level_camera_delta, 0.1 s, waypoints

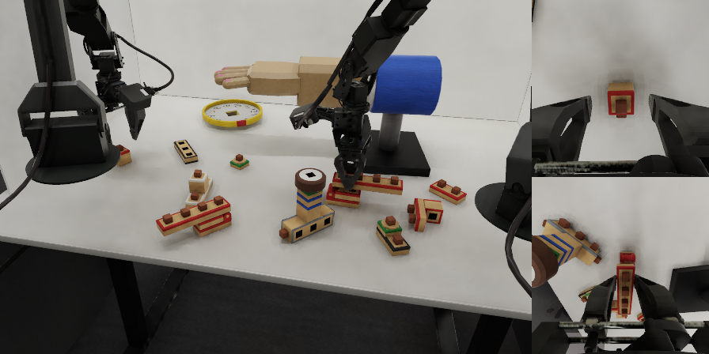R 159 411 684, 1 100 -1, 25 1 97, 31. L -319 406 842, 0 100 0, -68 0 -73, 56. Camera 476, 0 52 86, 100 0 0

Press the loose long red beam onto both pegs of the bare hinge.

R495496507502500501469 L497501500500499500501
